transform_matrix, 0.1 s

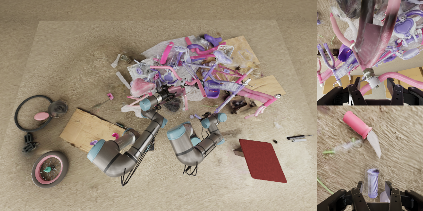R 251 -374 66, 13 15 -98, -77 64 0, 54. L 448 -37 392, 53 -74 -41, 83 55 10, 61. Camera 94 113 1248, 25 -3 -97, -3 -100 2
right matrix: -0.628 -0.767 0.131 0.251 -0.752 0.642 0.154 -0.374 -0.202 -0.002 -0.979 0.066; gripper: 0.054
left matrix: -0.156 0.831 0.534 0.448 0.395 0.548 -0.738 -0.037 -0.905 0.096 -0.414 0.392; gripper: 0.061

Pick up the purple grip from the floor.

right matrix: -0.629 -0.766 0.131 0.251 -0.750 0.643 0.155 -0.373 -0.203 -0.001 -0.979 0.066
left matrix: -0.039 0.905 0.424 0.394 0.597 0.361 -0.716 0.006 -0.801 0.226 -0.554 0.377; gripper: 0.062
